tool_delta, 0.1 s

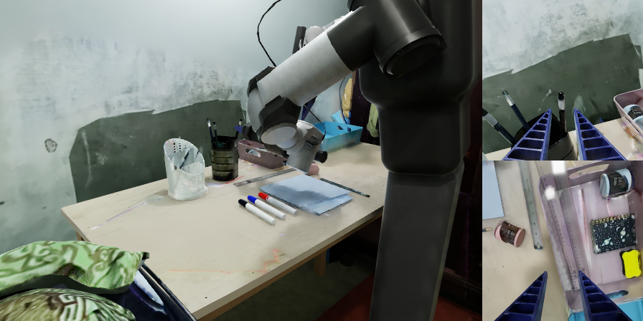R 212 264 1294, -22 97 -12, -47 0 88, 40. L -7 265 1144, -63 -9 77, 72 30 62, 30. Camera 435, 0 32 95, 100 1 0

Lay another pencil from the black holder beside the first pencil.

R500500500500500500501 L501500501500500500495
